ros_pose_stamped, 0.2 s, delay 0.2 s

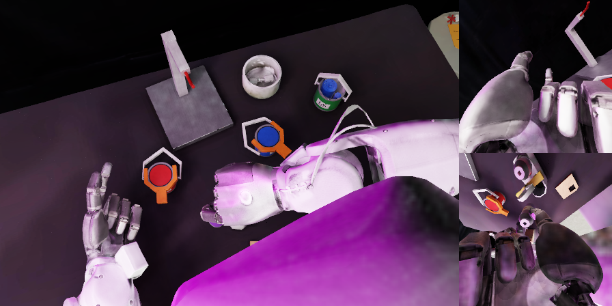R 309 54 152, 25 16 -95, -32 -92 -24, 29, tips -42 -77 194, -39 -120 199, -24 -81 96, -2 -80 90, 17 -88 80. L 421 237 179, 75 -41 53, 51 -16 -85, 47, tips -47 69 189, -46 131 194, -24 86 93, -4 87 86, 15 92 76. Camera 187 88 795, 31 -10 -94, -31 -95 0
right_pose: {position: {x: 0.3086, y: 0.0537, z: 0.1523}, orientation: {x: -0.973, y: 0.174, z: -0.112, w: 0.101}}
right_gripper: {position: 0.0294}
right_thumb: {thumb_x: -0.0424, thumb_y: -0.0773, thumb_z: 0.1943}
right_index: {index_x: -0.0395, index_y: -0.1201, index_z: 0.1991}
right_middle: {middle_x: -0.0235, middle_y: -0.0807, middle_z: 0.0960}
right_ring: {ring_x: -0.0019, ring_y: -0.0804, ring_z: 0.0895}
right_little: {little_x: 0.0169, little_y: -0.0878, little_z: 0.0803}
left_pose: {position: {x: 0.4210, y: 0.2375, z: 0.1795}, orientation: {x: -0.227, y: 0.430, z: -0.727, w: 0.485}}
left_gripper: {position: 0.0471}
left_thumb: {thumb_x: -0.0467, thumb_y: 0.0691, thumb_z: 0.1885}
left_index: {index_x: -0.0456, index_y: 0.1312, index_z: 0.1944}
left_middle: {middle_x: -0.0242, middle_y: 0.0864, middle_z: 0.0930}
left_ring: {ring_x: -0.0044, ring_y: 0.0865, ring_z: 0.0861}
left_little: {little_x: 0.0146, little_y: 0.0919, little_z: 0.0759}

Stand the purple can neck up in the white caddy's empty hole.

right_pose: {position: {x: 0.3017, y: 0.0299, z: 0.1330}, orientation: {x: -0.980, y: 0.110, z: -0.166, w: -0.027}}
right_gripper: {position: 0.0169}
right_index: {index_x: -0.0396, index_y: -0.1205, index_z: 0.1992}
left_pose: {position: {x: 0.4210, y: 0.2374, z: 0.1795}, orientation: {x: -0.227, y: 0.430, z: -0.727, w: 0.484}}
left_gripper: {position: 0.0500}
left_thumb: {thumb_x: -0.0464, thumb_y: 0.0696, thumb_z: 0.1885}
left_index: {index_x: -0.0453, index_y: 0.1306, index_z: 0.1943}
